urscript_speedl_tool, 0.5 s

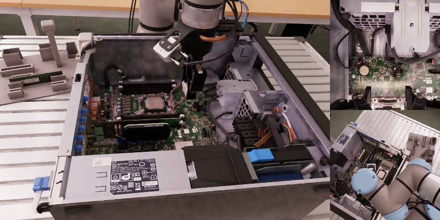R 87 395 469, 1 100 0, 12 0 -99, 60. Camera 474, 5 72 70, 100 -7 0

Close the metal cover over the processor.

speedl(in_tool([0.001, 0.000, 0.000, 0.00, 0.00, 0.00]), a=5)
rq_move(37)
